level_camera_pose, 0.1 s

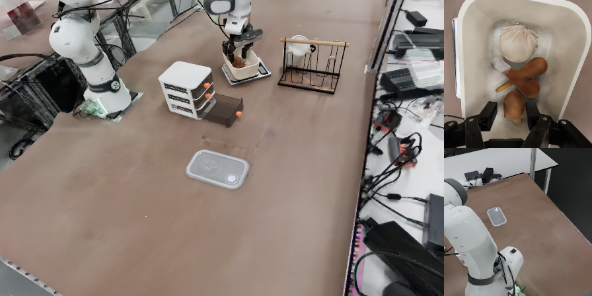R -7 653 1094, -9 98 19, -89 0 -45, 46. Camera 708, -9 75 65, 99 12 0
R498663524491598519411500455046

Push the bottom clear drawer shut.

R498663523491598519411500455046
